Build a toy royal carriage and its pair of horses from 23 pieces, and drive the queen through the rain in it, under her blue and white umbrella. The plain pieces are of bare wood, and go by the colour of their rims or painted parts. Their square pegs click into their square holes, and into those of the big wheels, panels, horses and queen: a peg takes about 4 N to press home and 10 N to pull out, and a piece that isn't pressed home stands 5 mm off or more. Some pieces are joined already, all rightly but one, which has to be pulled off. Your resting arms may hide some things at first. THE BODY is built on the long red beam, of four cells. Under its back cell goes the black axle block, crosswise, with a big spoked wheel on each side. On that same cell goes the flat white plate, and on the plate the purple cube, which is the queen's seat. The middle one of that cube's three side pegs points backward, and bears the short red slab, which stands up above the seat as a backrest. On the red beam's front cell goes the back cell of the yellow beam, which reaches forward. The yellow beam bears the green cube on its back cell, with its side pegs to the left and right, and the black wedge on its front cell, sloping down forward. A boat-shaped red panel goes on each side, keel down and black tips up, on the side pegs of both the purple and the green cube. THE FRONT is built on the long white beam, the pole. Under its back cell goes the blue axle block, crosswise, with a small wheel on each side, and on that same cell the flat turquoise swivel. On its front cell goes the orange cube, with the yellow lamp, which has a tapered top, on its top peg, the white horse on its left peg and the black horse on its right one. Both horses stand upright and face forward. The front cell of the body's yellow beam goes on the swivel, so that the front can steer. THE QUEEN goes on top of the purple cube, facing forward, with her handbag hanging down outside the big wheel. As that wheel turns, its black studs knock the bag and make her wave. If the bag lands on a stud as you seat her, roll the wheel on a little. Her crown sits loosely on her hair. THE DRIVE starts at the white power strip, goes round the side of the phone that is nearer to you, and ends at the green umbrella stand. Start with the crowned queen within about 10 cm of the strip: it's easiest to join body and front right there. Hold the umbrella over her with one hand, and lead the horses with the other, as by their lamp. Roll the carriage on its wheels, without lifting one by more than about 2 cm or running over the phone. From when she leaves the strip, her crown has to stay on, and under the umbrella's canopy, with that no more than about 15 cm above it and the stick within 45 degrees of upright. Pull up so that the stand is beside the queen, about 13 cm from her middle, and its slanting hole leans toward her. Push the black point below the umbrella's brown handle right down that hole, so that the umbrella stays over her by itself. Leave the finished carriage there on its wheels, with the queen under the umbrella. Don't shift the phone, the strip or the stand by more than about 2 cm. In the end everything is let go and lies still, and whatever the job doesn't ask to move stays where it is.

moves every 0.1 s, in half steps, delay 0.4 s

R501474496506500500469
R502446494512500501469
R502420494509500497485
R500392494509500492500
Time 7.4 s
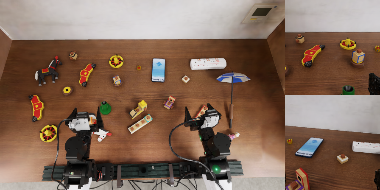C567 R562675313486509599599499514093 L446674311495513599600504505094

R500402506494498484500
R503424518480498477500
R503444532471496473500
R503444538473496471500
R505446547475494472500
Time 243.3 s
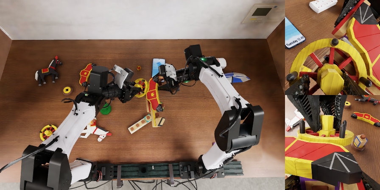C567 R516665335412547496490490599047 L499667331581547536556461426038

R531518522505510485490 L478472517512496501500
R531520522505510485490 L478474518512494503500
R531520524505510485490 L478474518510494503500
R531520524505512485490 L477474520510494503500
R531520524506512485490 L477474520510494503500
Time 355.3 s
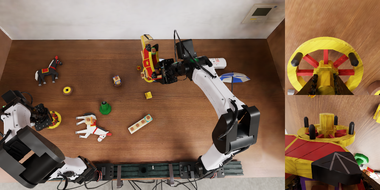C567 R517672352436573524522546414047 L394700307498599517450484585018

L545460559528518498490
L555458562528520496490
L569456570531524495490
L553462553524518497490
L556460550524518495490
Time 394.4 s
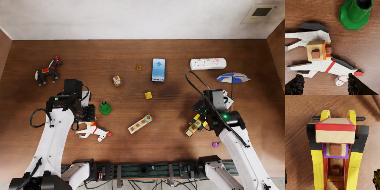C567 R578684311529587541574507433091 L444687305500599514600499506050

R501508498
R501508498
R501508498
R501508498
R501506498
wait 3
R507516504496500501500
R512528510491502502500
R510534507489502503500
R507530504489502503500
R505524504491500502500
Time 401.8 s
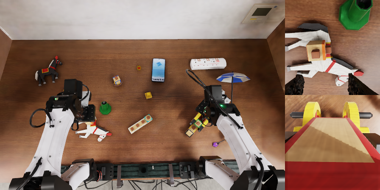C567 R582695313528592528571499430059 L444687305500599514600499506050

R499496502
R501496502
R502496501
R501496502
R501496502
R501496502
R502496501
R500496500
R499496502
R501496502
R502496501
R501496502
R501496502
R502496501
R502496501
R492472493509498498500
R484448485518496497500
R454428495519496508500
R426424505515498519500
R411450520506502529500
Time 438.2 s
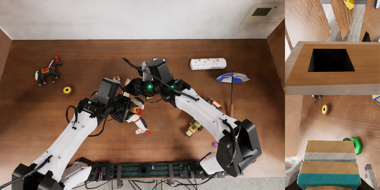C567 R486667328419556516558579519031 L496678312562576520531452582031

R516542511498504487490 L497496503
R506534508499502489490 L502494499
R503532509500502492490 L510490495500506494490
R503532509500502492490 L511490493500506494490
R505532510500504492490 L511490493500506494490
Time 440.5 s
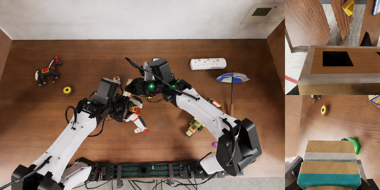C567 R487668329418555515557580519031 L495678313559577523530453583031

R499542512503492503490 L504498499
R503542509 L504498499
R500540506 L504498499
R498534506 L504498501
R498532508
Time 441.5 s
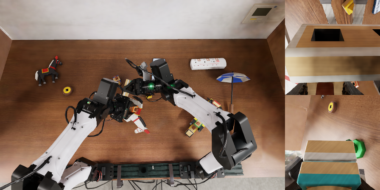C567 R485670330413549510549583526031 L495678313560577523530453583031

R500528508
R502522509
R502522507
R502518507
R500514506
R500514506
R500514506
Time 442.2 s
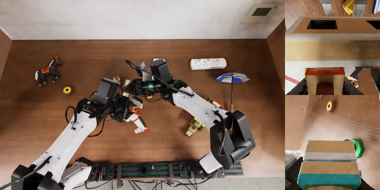C567 R485672330414549509550583526031 L495678313560577523530453583031

R500514506
R500514506
R500514506
R500512506
R501508504
R501504502
hold
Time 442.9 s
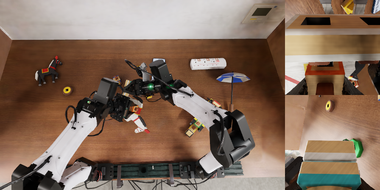C567 R485673330414550509550582526031 L495678313560577523530452583031

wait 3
R503498503502500501490 L498500501
R505496504502498501490 L495500503
R508496502 L495500503
R508496502504496501490 L493502502500498500490
R506496500 L493502502
R505496497501494502490 L491502502
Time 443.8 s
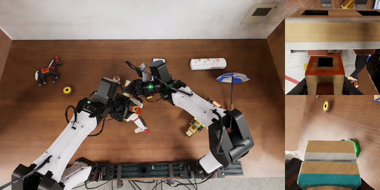C567 R485674331414551510551582526031 L495678313560577523530452582031

R504496495 L494502500
R500496494 L496502499
R498498491 L497502497
R498498491 L497502497
R498498493
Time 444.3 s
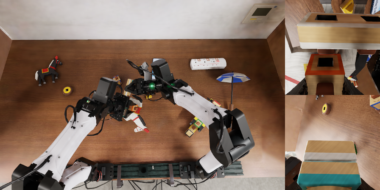C567 R487674332414550511551581529031 L494678314560577523530452582031

R498498493 L497502497
R498498493 L497502497
R498498493
R498498493
R499498496
R499496498
R498496499
hold
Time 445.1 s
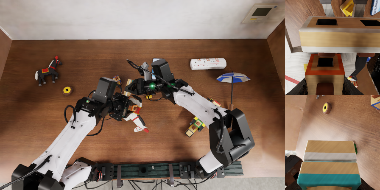C567 R487674332414550510551581529031 L494678314560577523530452583031

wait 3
R500496500
hold
hold
R499496502
R501500504502502499490
R502502507
R500502506
R500502506
R502502507
R501500504
R501500504
R501500504
R501500504
R501500504
R501500504
R501500504
R501500504
hold
hold
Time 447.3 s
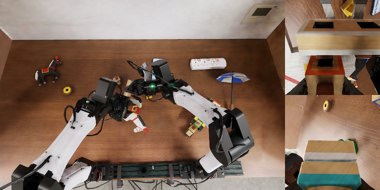C567 R487675331414550509550582529031 L494678313560577523530452583031

hold
L497502503501498502490
L492504506503496505490
L489506509502496507490
L486506513503494509490
L483508514505494512490
L483508516505492512490
L486506513503494509490
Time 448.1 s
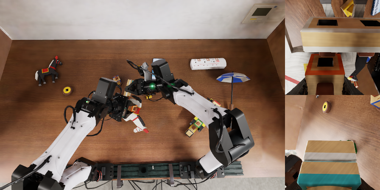C567 R487675332414550510551581529031 L494678313559577523530452583031

L488504511503494509490
L491504510502496507490
L491504510502496507490
L491502508502496507490
L491502510502496507490
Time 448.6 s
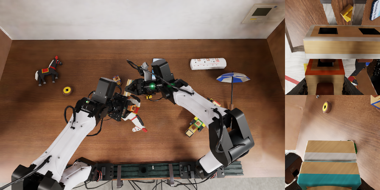C567 R487674332414550510551581529031 L492679314557578525530452583031

L493502510503496505490
L495500511503496505490
L495500509503496505490
L495500509503496505490
L495500509503496505490
L493500510503496505490
L493500510503496505490
L495500509
L495500509
L496500507
L496500507
L496500507
L496500507
L496500507
L496500507
L495500509
R501500498 L495500509
R500502494498498501490 L495500509
R500502492496498501490 L496500507
R501502490494496500490 L496500507
R501502490494496500490 L496500507
R499500489496496501490 L496500507
R498498491 L495498509
R498498491 L495498509
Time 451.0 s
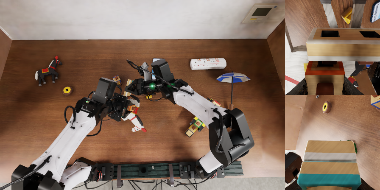C567 R487675332414550510551581529031 L492679314555579525530453583031

R498498491 L495498509
R498498491 L495500509
R498498491 L495500509
R498498491 L496498507
R498498491 L496500507
R498496493 L495498509
R498496493 L495498509
R497496495 L493498508
R497496497 L493498510
R497496497 L493498508
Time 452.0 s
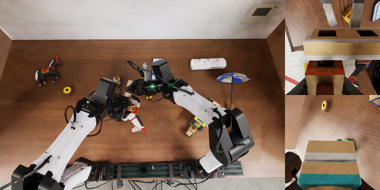C567 R487675331414551509551581528031 L492679314555579525530453583031

R497496497 L493498508
R497496497 L493500508
R497496497 L493500508
R497496497 L493500508
R497496497 L493498508
R497496497 L493500508
R497496495 L498498506502500501490
R498496493 L502496501499500498490
R498496493498498501490 L507496496497502495490
R498496491 L512494493498504493490
R498496491 L511494493498504493490
R497496495 L510496495498504493490
R497496495 L510494495498504493490
R499496496 L510496495498504493490
R499496496 L510496495498504493490
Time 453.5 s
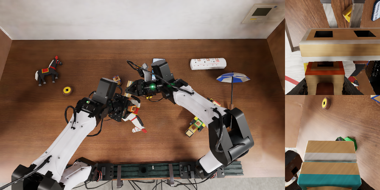C567 R487675331414551507551582528031 L492679314556579524530453583031

R499496496 L510494495498504493490
R499496496 L510496495498504493490
R499496498 L510496495500504494490
L510494495500504494490
L512494493498506491490
L514492494498506491490
L515492492498506491490
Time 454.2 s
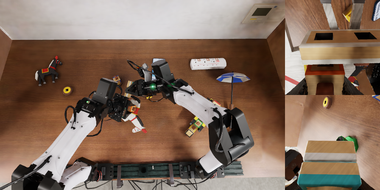C567 R487675330414550506550582527031 L492679314555580524530454583031

L515492492498506491490
L515492492498506491490
R501500498500500500490 L502498501501500498490
R502500494498498501490 L489506507502496507490
R502500494 L488506507502496507490
R500500492496498501490 L485508510503494509490
R501500488494496500490 L480510513505492512490
R502500486494496500490 L478510512504492514490
R500498485493496502490 L475510514504492514490
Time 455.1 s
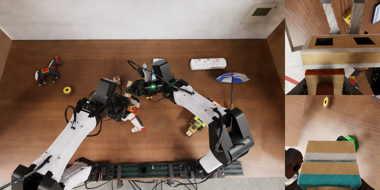C567 R487675330414550506550582527031 L492680314554580525530454583031

R501498482491494502490 L472510517506490514490
R502498480491494503490 L468512518506490516490
R502498480491494503490 L468512518506490516490
R502498480491494503490 L470512518506490516490
R501498482491494503490 L470512518506490516490
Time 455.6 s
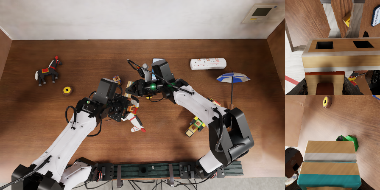C567 R487675330414550506550582527031 L491680314552581526530454583031

R501498482493494504490 L472510517506490514490
R500498485495494503490 L477508514505494512490
R499496489497496503490 L482506511503496509490
R499496489497496503490 L485504510504496507490
R500498492 L487504509505498506490
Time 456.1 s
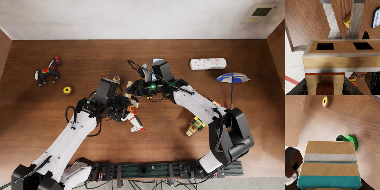C567 R487675330414551506550582526031 L491680314551582527530454584031

R500498494499496502490 L492502506503498503490
R500498494 L492502506
R500498494 L492502506
R500498494 L492502506
R500498494 L492502506
R500498494 L492502506
R500498494 L492502506
R500498494 L492502506
R500498494 L492502506
R500498494 L492502506
R500498494 L492502506
R499498496 L493502504
R499498496 L493502504
R499498496 L493502504
R500498500500500500490 L499500502500500500490
R499498502502500501490 L504498499499502498490
R499500504 L505498497
R498500506502502499490 L507496496499502496490
R500498508 L512494495498504493490
R499498510506502500490 L513494491498504493490
R499498512506504500490 L515492490497506491490
R498498514508504500490 L520492489497506489490
R498498514508504500490 L522490488495508488490
R499500512506504500490 L523492484493508488490
R499502510504504499490 L523492484493508488490
R499502510504504499490 L523492484493506488490
R499502510504504499490 L524492482493506488490
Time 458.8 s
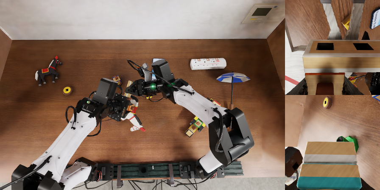C567 R487675331414550506550582527031 L490680315551582528530453583031

R499502510 L524492482491506487490
R500504506 L525492480491508487490
R502504507 L525492478490508485490
R503506505 L525494478490508485490
R501506504 L525494478489508486490
R501506504 L526494476489508486490
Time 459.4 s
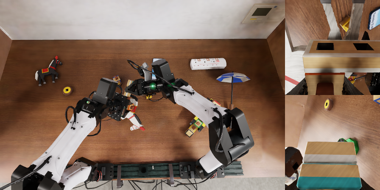C567 R487674331413549507549582529031 L490680316550582529530452582031

R503506505 L526494476489508486490
R503506505 L526494476490508485490
R503506505 L526494476490508485490
R501506502 L522496482491506489527
R501504502 L517496486492504491527
R501502502501502498490 L514496489494504492522
R501500498 L514496489496504493500
R499500498498498501490 L509498492497504495500
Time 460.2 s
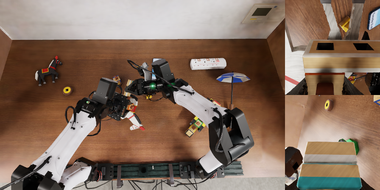C567 R487674331413549508549582529031 L490680316550582530530452582035

R499498496 L508498494499502498500
R499498496 L508500494
R499498496 L509500492
R499498496 L509500492495502496500
R499498496 L509500492495502496500
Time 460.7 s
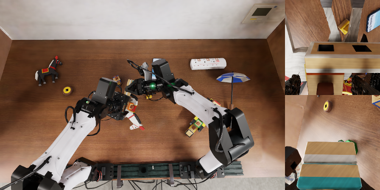C567 R487674332414550509550582529031 L489680317548582531530451582057

R499498496 L509500492495502494500
R499498496 L509500490495502494500
R499498496 L509500490495502494500
R499498496 L509500490495502494500
L509502490493502496500
L509502490493502496500
L509502492493502496500
L509502492493502496500
L509502492493500496500
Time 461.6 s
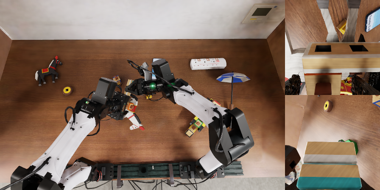C567 R487674332413549508550582529031 L489679317548582532531450581057

L496482484498500493505
L484462477503498490505
L459450477504498493500
R499500510505504497490 L449454475501504496500
R502502515507508496490 L464458475499516496500
R516504503506508493490 L473454498504526501500
R531504488503508488490 L478454517504534507500
R537502482503506488490 L489462522504536507500
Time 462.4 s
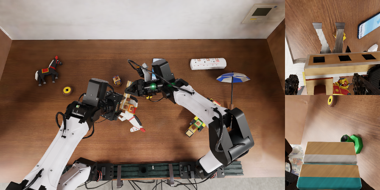C567 R487674329412548504547584528031 L480675316543582538525448582061

R548494470508506488490 L497480530499538512500
R557492463510506486490 L501488538498538514500
R556496465508506486490 L510492538499534512500
R558500465510506486490 L511500541496534513500
R561510462509506484490 L514506546495534515500
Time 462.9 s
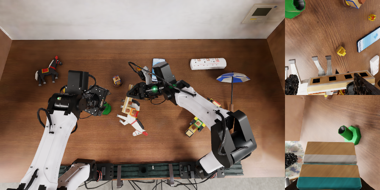C567 R489675325414551500549583525031 L465669320533586538535451580061

R556512465506508485490 L516508544495532511500
R556512465508506486490 L520516546492532512500
R561518457507506483490 L524520553492534514500
R554520464507506483490 L530520546493532510500
R546518472508504486490 L536532546490532514500
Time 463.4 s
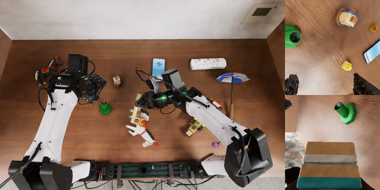C567 R499674313417556497554581523031 L459669331520592535554460574061

R543522473508504486490 L545536553491534516500
R539524480508506486490 L549534546491532510500
R533520487508506486490 L556546544490532512500
R531520493508506488490 L562548550492532512500
R528522496506506487490 L567548547493532510500
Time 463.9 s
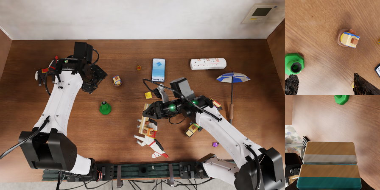C567 R507675302420559495557579522031 L455673343506595531568473568061

R525520501508506488490 L574558540491530510500
R519518508507506490490 L578558533491528510500
R516518509507506490490 L581556530494526507500
R516518511507506490490 L575546516491522502500
R516518511507506490490 L572540504493516496500
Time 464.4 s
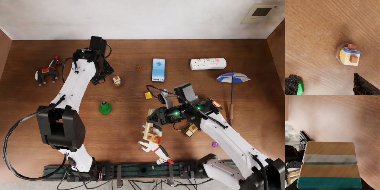C567 R511676297421561494559578522031 L457682354493596528580489559061

R516518511507506490490 L573534499494514492500
R516518511505506489490 L577536494492514491500
R516518511505508489490 L575542487488512490500
R514514508505506491490 L569542485487512488500
R512512508504506493490 L562542487489510486500
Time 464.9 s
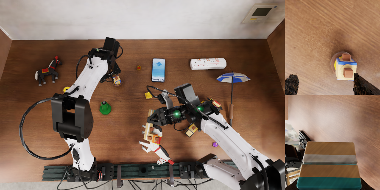C567 R511676297421561495559578523031 L462689361484594529585498553061

R510510507504506493490 L558542488490508485500
R510510507504506493490 L555548485488508484500
R510510507504506493490 L554556479484508485500
R510510507504504493490 L554554474482508484500
R508510507504504493490 L552550474482508484500
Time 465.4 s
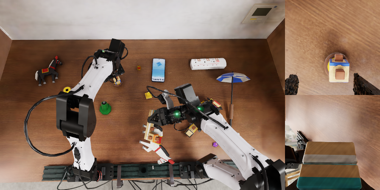C567 R512677297422563496560577523031 L465690362482593532586500550061

R508508507504504495490 L552542474484508485500
R507508504503504497490 L554542474484508485500
R507506504 L552542474484508485500
R507506506 L552542474484508485500
R504504507 L552540474484508485500
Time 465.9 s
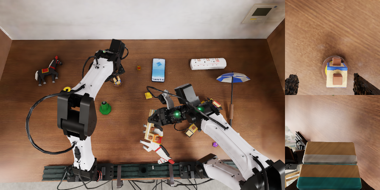C567 R513677297423564497561576523031 L465692363482593532586500550061

R504504507 L554540474484508485500
R505504506 L554540474484508485500
R505504506 L552540474484508485500
R505504506 L552540474484508485500
R504504507 L552540474484508485500
R504504507 L554540474484508485500
R505504506 L554540474484508485500
R505504506 L549536475486508485500
R503502505 L544530478488508484500
R503502505 L544528478488508484500
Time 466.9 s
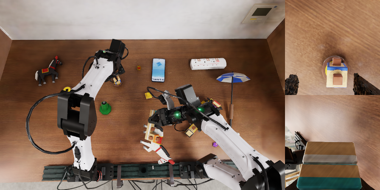C567 R513677297423564497562576523031 L465692363481593532586500550061

R503502505 L544524480488508484500
R503502505 L546522480488508484500
R503502505 L545522482490506485500
R503502505 L545522482490506485500
R503502505 L545522482490508485500
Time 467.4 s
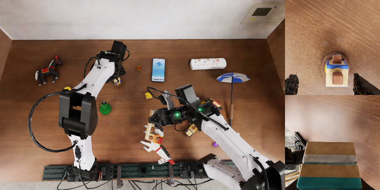C567 R513678297423564497562575523031 L466694362481593530587501550061

R503502505 L546522480488508484500
R503502505 L545522482488508484500
R501502502 L545522482490508485500
L545522482490508485500
L545522482490508485500
L500500500500500500500
hold
L507502498
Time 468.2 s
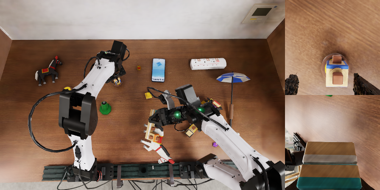C567 R513678298424564498562575523031 L466694362481593530587501550061

L518504495498504493500
L516504496498504493500
L507502496497502497500
L503502497499500498500
L509504497
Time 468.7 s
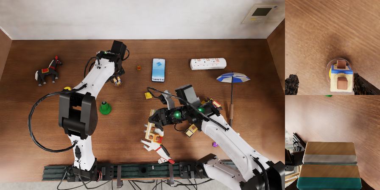C567 R513678298424565499563575523031 L464694363477592532586504551061

L518506495496504493500
L523506492495504490500
L525508493495506488500
L527508493495506488500
L528508491495506488500
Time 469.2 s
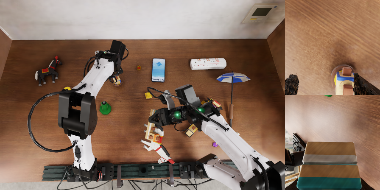C567 R513678298424565499563575523031 L461693364472590533584507553061

L528508491495506488500
L528508491495506488500
L528508491495506488500
L528508491495506488500
L525508493495506488500
L521508494495504490500
L514506494496502493500
L512504495495502494500
L512504495497502495500
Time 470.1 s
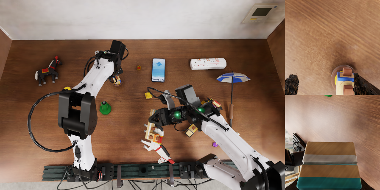C567 R513678298424565499563575523031 L461693364472590533585507553061

L512504495497502495500
L510504495
L509504497
L509504497
L509504497
L509504497
L509504497
L509502497
L507502496
L505502497
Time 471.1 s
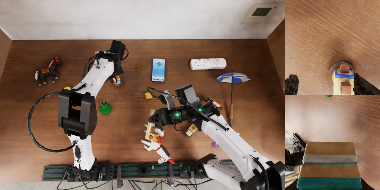C567 R513678298424565499563575523031 L462693364475591532585505552061

L503502497
L503500497
L503500497
hold
L503500497
